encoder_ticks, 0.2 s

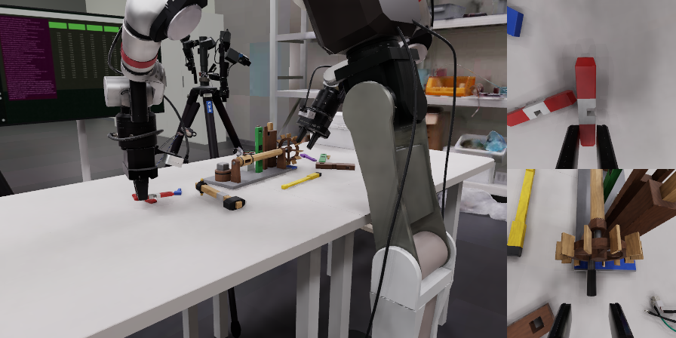R joints -17 -49 25 -87 98 -50 -12, 282 -212 79, 14 56 -81, 96 12 24, 37. L joints -26 58 -40 -76 -120 -53 0, 267 400 35, 1 -1 -100, -96 28 -1, 15. Camera -592 821 316, 72 -66 -24, -68 -74 0
1853,1492,2338,1057,3159,1483,1912,37,1752,2703,1598,1188,678,1448,2052,15

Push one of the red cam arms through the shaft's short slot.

1853,1492,2338,1057,3159,1483,1912,36,1768,2748,1613,1116,683,1423,2020,3
